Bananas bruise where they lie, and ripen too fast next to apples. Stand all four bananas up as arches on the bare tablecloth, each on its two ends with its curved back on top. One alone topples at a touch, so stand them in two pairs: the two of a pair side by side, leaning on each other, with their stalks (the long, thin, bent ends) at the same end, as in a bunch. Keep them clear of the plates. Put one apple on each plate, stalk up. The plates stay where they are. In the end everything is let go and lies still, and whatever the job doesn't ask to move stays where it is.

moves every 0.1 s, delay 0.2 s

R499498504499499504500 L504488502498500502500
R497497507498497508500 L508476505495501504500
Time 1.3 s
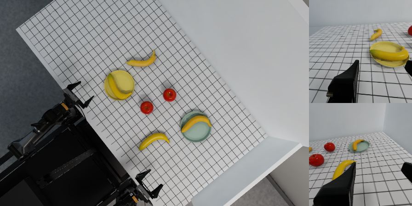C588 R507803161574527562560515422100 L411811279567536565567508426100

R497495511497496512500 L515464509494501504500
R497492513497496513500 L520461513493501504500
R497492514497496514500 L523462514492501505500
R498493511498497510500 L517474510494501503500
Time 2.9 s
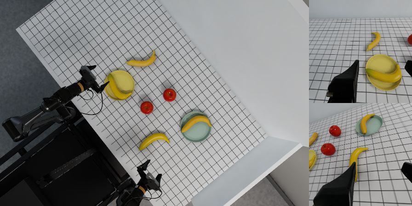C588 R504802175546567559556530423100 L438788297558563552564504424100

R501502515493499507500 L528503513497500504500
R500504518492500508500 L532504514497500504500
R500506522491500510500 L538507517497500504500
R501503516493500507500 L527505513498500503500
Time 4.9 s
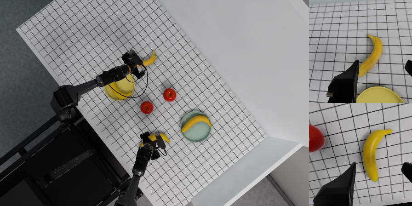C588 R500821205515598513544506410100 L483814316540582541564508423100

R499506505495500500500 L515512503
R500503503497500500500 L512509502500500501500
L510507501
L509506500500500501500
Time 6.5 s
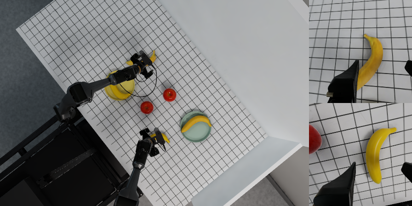C588 R499824207515599507543500410100 L492826318535584541564510424100

hold
hold
hold
hold
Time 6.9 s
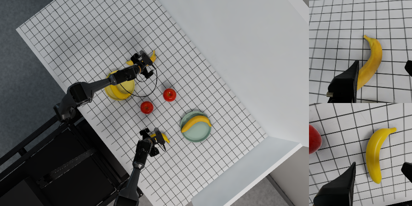C588 R499824207515599507543500410100 L492825318535584541564510424100

R502512502500500499461 L506510505499501500460
R504524504501500499461 L512519510499502499460
R506533505501500500476 L514527514499502499470
R506538505501499500495 L515529515500501499488
R505532503501499500486 L513522514500500498483
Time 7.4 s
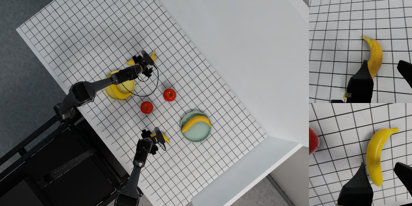C588 R500828208515599506543499410064 L494829319535584540563511423063

R505524500501500500486 L510515512500500498486
R504514499501501500489 L507506508500501498489
R503507498501501500495 L504501505500501498495
R502504498 L502499503
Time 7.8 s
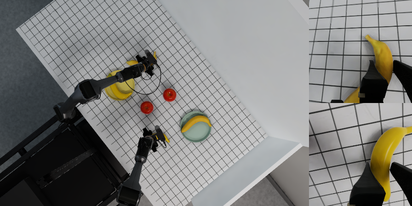C588 R501837209515599507544499410048 L498838323535585540563510423042

R502503497 L502499502
R502503497 L502499502
R502503497 L502499502
R501502498500500500478 L501499502500500498479
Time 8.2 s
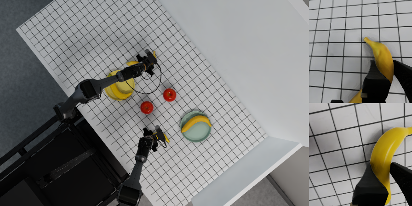C588 R501838209515599507544500410045 L498838323535585540562511423039

R500501499500500500478 L500499502500500499479
R500501499500500500484 L500500501500500500483
R500501499500500500485 L499501500500500500485
R500500499500500500486 L499501499500500500485
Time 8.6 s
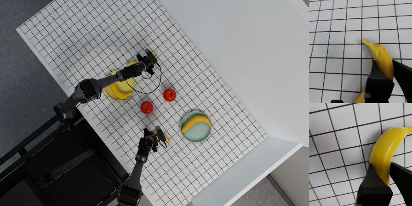C588 R501838209515599507543500410038 L499837324537584540563509423033

R500500499500500500486 L499500500500500500485
R500488500
R500475500
R489469507506499504490 L498487498
R479465516513497507490 L498473497499499501490
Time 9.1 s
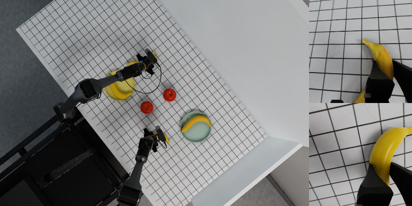C588 R501838208515599507543500410038 L499837324537584540562509422032

R471472524516496508490 L495465487496500501490
R467480526516496508490 L493459478493501500490
R465487526516496508490 L493458472491502499490
R474490519511497505490 L496470477493502499490
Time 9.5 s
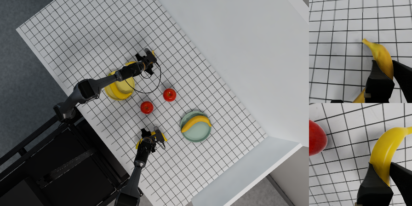C588 R496830212509598517544512411038 L497832322535586538563508423032

R474489519512498505490 L495477472492503500490
R471488521513498505490 L494478466491505500490
R466486524515498506490 L492475459489506500490
R473487520512498505490 L494480468492505500490
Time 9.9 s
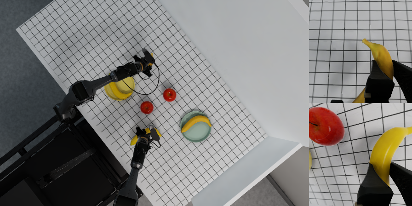C588 R488829217503596529544525414038 L496822315537588530562500421032

R473486519513499505490 L494481466491505500490
R470486519514500506490 L493482463490506500490
R466485522515500506490 L491480457488507499490
R473486518512500505490 L494484465491506499490
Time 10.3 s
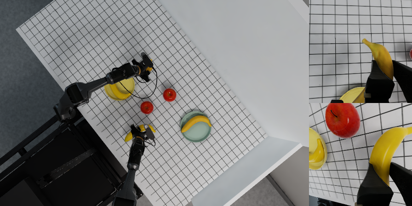C588 R480828223498591540542537418038 L494816305540590519558492419032

R474485517513501505490 L493484464491506499490
R473484516514502505490 L492484461490507499490
R469482517515502506490 L490482455489508498490
R476484514512502504490 L493485464491507498490
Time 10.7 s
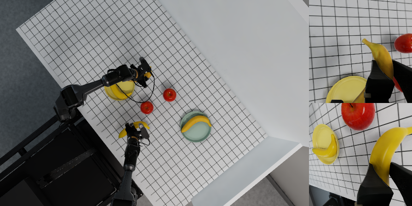C588 R471826227494586551538549422038 L492811295542590507553482417032

R478484512512503504490 L493486463491507498490
R477484511513504504490 L491486460489507498490
R475482511514506505490 L489484454488508497490
R481484509512505504490 L492486463490507498490
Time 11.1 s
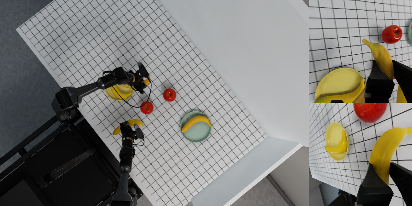C588 R464824230492579561533560427038 L490806284545589495548472417032

R484485506511506503490 L492487462490506497490
R486485503512507502490 L490487459489507497490
R485485502512509503490 L487486453487507497490
R489486503510508503490 L491488463490506497490
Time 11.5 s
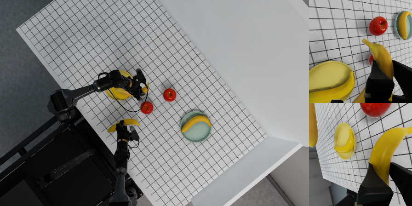C588 R458823231495572569526568431038 L487802273547586483542461418032

R493488500509509502490 L490489462489506497490
R496490496509511501490 L488490459488506496490
R497491493510512500490 L486490453486507496490
R499491496508509500490 L490491464489506496490
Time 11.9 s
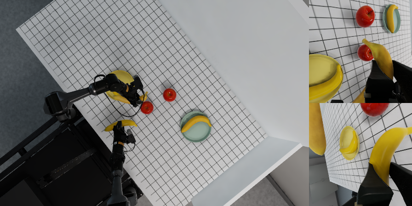C588 R456822231501565576518574436038 L484799261549582470537450422032

R503493493507510499490 L491495464488506496490
R506495489507512498490 L490499461486506496490
R506496487507513497490 L489501459486506495490
R509498486507514496490 L491510461486505495490
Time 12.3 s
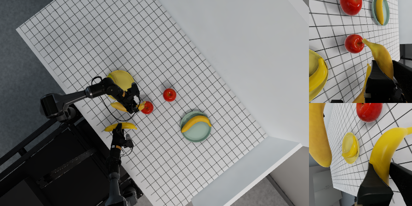C588 R456822227511560579513578439038 L480798250550575457531438428032

R511500485507514495490 L493518465486503495490
R512503483506513494490 L493524468485503495490
R510505487505511495490 L494530476488501496490
R506504491504508496490 L496532484492500498490
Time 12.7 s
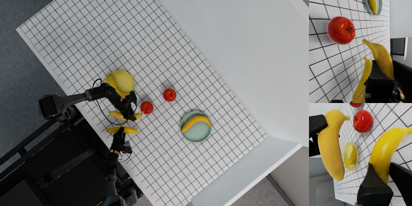C588 R460822222527553580509582443038 L477803238551565444526426438032

R503503495504505497490 L497531489494500499490
R501503497503504498490 L498526492496500500490
R500502498503503498490 L498519493496500500490
L498515494
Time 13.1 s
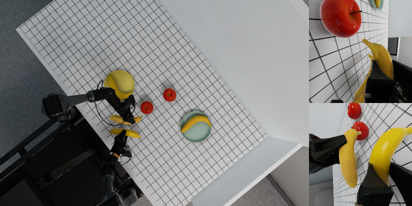C588 R463824218537548580509584446038 L475814234553559440525421444032

L498513495
L498512496
L498510496499500501490
L498509496
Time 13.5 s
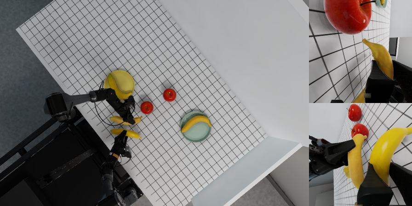C588 R463824218539546580509585447038 L474819233554558439526420446032

L497509497
L497510495
L497508495
L499504496
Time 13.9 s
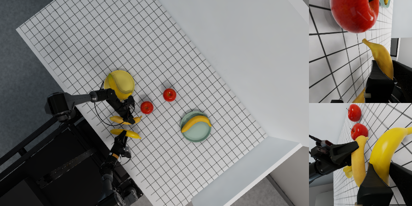C588 R463824218539546580509584447038 L474822234554559440527420446032

L499502496
L499501496
L499500496
L499500496
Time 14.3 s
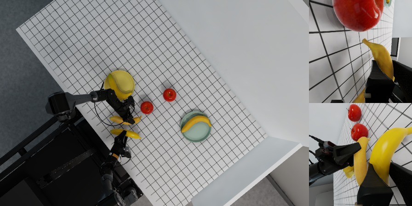C588 R463824218539546580509584447038 L473824233554559440527420446032

L499500496
L499500496
L499499496
L499499497
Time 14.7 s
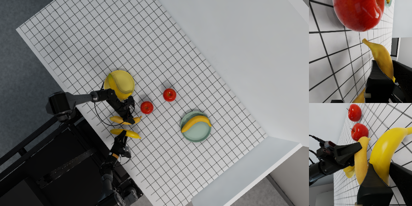C588 R463824218539546580509585448038 L474824233554559440527420446032

L499499498
hold
hold
hold
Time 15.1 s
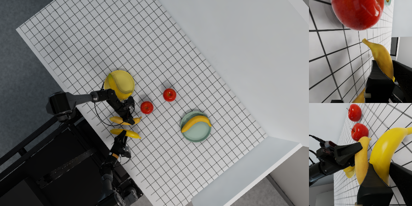C588 R463824218539546580509585448038 L473824233553558439527420447032

R500504504500499500490 L500504496497501499490
R500507507 L499506494496502498490
R500508508500498501490 L499507493496502498490
R500507508 L499506495496502498490
R500506508 L500506495496502498490
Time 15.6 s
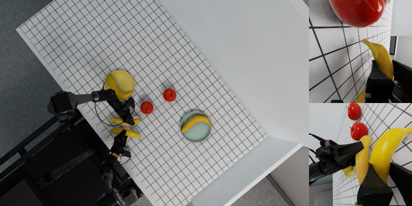C588 R463826219538546580510584447038 L473825231553556436525418449032

R499507507 L500506495496502498490
R499505505 L500504498497501498490
R500505503 L500504499
R500506502 L500505500
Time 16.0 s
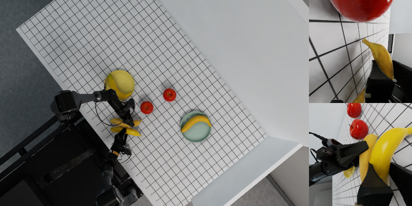C588 R462828221537546581511584447038 L473827229552552433522415452032

R500504502 L500504500
R500502502 L500502500
R500502502
R500502501
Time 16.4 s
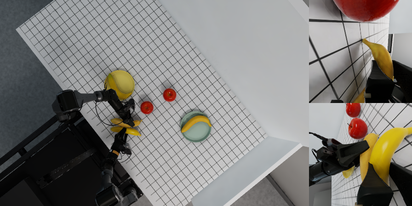C588 R462829221538546581511584447038 L473829229553551432521415452032

hold
R500502501
hold
L498501499
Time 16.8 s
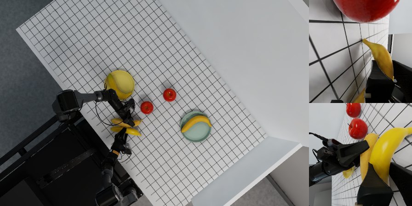C588 R462829221538545581511584447038 L473829229553551433521415452032

L498501498
L498501498
L498501498
L499500498
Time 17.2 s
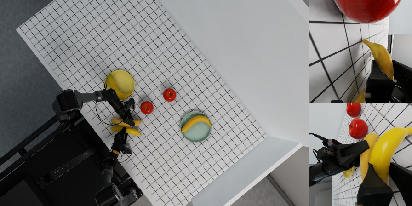C588 R463829222537545581511585448038 L473829230554551433521415452032

L499500498
L499501498
L499501498
R499501498 L499500499
R499501497 L499500500
R499501498
R499501498
R500501498500499501518 L499500500500500500518
R499501498500499501518 L499500500500500500518
R500501497500500500512 L500500501500500500512
R501502496 L504499506
R502502496 L505499507
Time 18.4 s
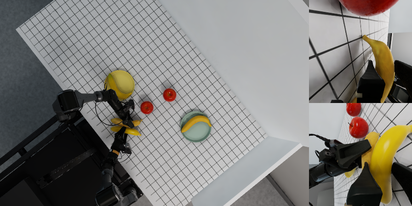C588 R462829222536545582509586449054 L472829228552550431522414454048

R502501497 L505499507
R501500498 L504499506
L504499505
L504499504
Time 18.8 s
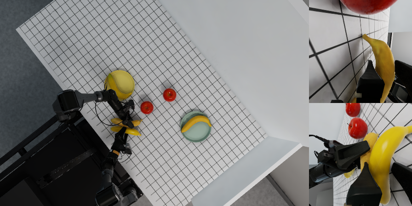C588 R462829222537545581509585448054 L472829228552550431522414454049

R497495492 L498494510
R494490484 L491490515
R492481475500500501505 L484480521501501499505
R492472470501501501505 L478472523500502500505
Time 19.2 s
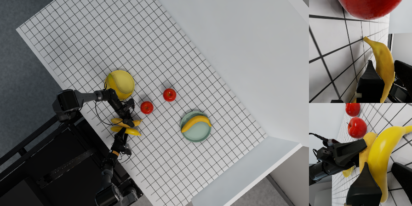C588 R461830220537546581511584447054 L472829230553551432522415453049

R502467473501500503527 L479471512503506499528
R513465477500499504526 L483473502506509498526
R520464481499497505513 L488475495508512496513
R513477488499497504500 L492482495505509497500
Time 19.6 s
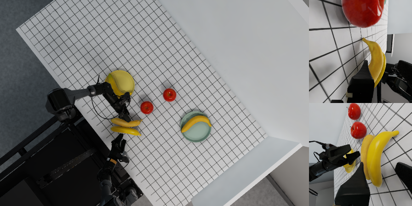C588 R460821211536546581510585448077 L467821238553553433520416449071

R505475499501493504516 L491487494506509498521
R499468509503489505516 L489490495509511498521
R496464512504486505508 L488491495510511497511
R494473511503489503500 L485493497512513497500
